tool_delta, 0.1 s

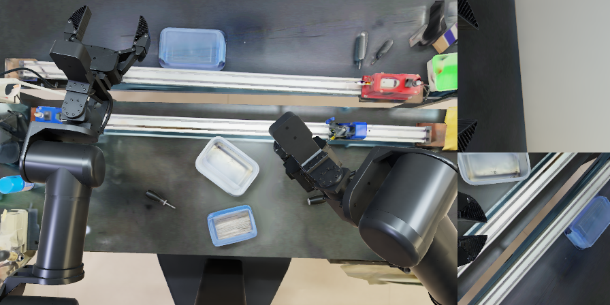R 111 707 37, -21 90 38, 75 -10 65, 16. L -237 683 300, 17 28 95, 98 2 -18, 105. Camera 861, -1 100 1, 100 1 0

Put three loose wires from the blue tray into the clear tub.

R482466497508485484499
